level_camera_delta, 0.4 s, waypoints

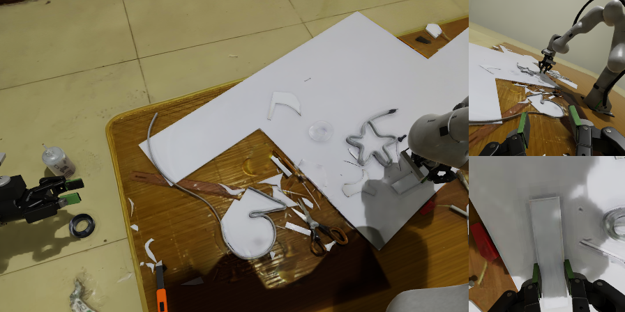R 535 912 477, 0 100 0, -48 0 87, 33. L -352 731 342, 97 -2 23, 19 -49 -85, 55. Camera 936, 0 86 51, 100 0 0

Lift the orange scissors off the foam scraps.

R483461488500513499515 L500500500500500500499
